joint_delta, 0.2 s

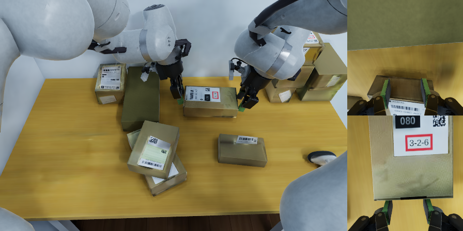R joints -9 19 8 -133 28 152 -109, 522 -282 51, 4 27 -96, 99 -11 1, 56. L joints -20 40 -10 -98 -15 136 -100, 563 -62 46, -14 -25 -96, 99 -11 -12, 55. Camera -104 -6 716, 65 -3 -76, -3 -100 1

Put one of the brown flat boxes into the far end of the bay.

R520482503506490469541499 L495483488505488479489499
